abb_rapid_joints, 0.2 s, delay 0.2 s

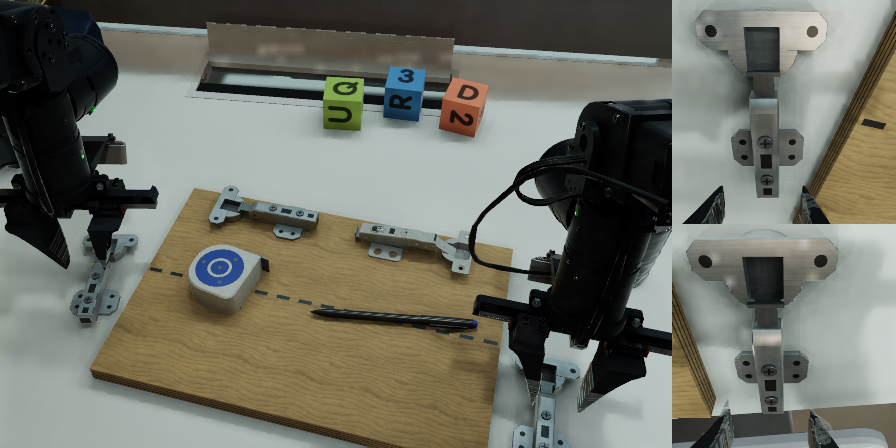R joints 13 114 90 -80 -5 19, 310 -218 60, -28 4 -96, -13 -99 0, 36. L joints -7 125 110 -78 1 -14, 407 248 61, -10 -1 -99, 12 -99 0, 35. Camera -29 -67 613, 68 9 -73, 13 -99 0
T_ROB_R: MoveAbsJ [12.5,114.1,90.4,-79.6,-4.6,19.1], vmax, fine, tool0;
T_ROB_R: g_MoveTo 36.2;
T_ROB_L: MoveAbsJ [-7.3,125.1,110.2,-78.1,0.7,-13.6], vmax, fine, tool0;
T_ROB_L: g_MoveTo 35.5;

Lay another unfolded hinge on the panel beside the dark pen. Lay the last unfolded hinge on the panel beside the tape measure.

T_ROB_R: MoveAbsJ [12.9,115.4,82.7,-69.9,-4.7,19.4], vmax, fine, tool0;
T_ROB_R: g_MoveTo 36.0;
T_ROB_L: MoveAbsJ [-7.4,126.1,102.6,-68.8,0.5,-13.9], vmax, fine, tool0;
T_ROB_L: g_MoveTo 35.6;
